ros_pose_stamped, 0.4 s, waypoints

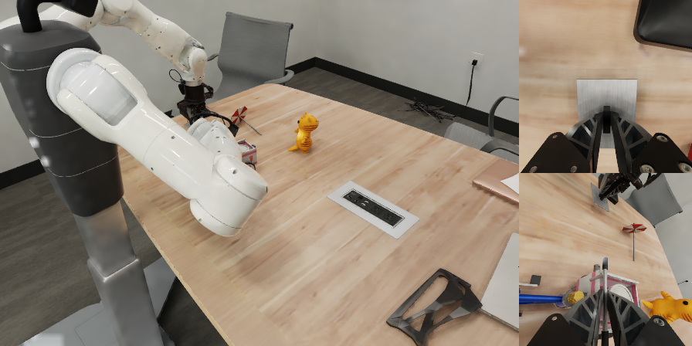R 383 -54 114, 61 53 -59, 75 -14 65, 5. L 492 259 46, -1 0 -100, 100 3 -1, 8. Camera -241 -856 752, 56 59 -58, 72 -69 0
right_pose: {position: {x: 0.3825, y: -0.0542, z: 0.1142}, orientation: {x: 0.604, y: 0.655, z: 0.450, w: 0.047}}
right_gripper: {position: 0.0048}
left_pose: {position: {x: 0.4924, y: 0.2589, z: 0.0458}, orientation: {x: -0.698, y: -0.716, z: 0.001, w: 0.003}}
left_gripper: {position: 0.0077}

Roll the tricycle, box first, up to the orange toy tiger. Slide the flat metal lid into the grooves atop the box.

right_pose: {position: {x: 0.3817, y: -0.0554, z: 0.1135}, orientation: {x: 0.612, y: 0.650, z: 0.448, w: 0.046}}
right_gripper: {position: 0.0000}
left_pose: {position: {x: 0.4983, y: 0.2505, z: 0.0518}, orientation: {x: -0.683, y: -0.731, z: 0.002, w: -0.007}}
left_gripper: {position: 0.0000}
